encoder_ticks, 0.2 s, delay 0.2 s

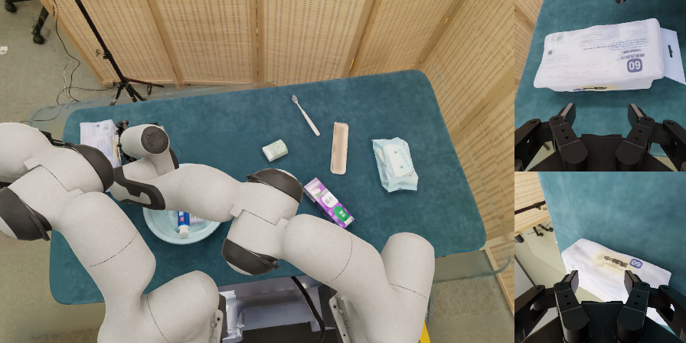R joints 63 60 -12 -73 41 173 53, 547 442 111, 41 54 -73, -84 -8 -53, 59. L joints 25 48 28 -84 -50 102 113, 533 646 97, 19 -49 -85, -98 -9 -17, 68. Camera -27 37 1142, 38 -2 -92, -10 -99 -2
2762,2727,1914,1221,2511,4012,2647,59,2328,2589,2372,1097,1477,3213,3328,68

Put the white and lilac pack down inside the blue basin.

2762,2737,1911,1233,2512,4010,2657,59,2328,2589,2372,1097,1477,3213,3328,68
